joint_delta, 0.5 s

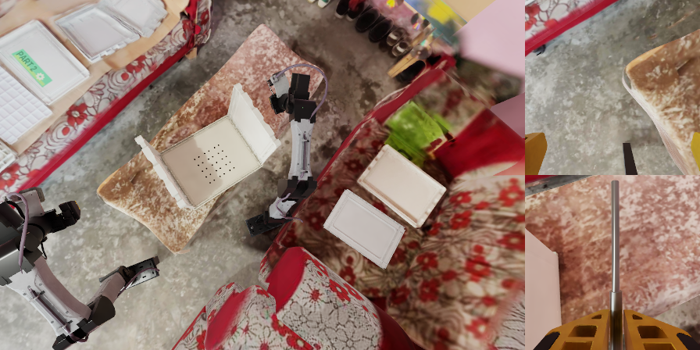R joints -22 106 117 -67 -13 -27, 438 -446 285, 59 1 -80, 12 -99 8, 8. L joints 13 78 97 -83 6 12, 281 357 307, 46 1 -89, 0 -100 -1, 94. Camera 78 -73 1180, 11 -23 -97, -36 -91 18

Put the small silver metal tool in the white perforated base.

R647286419548565673492
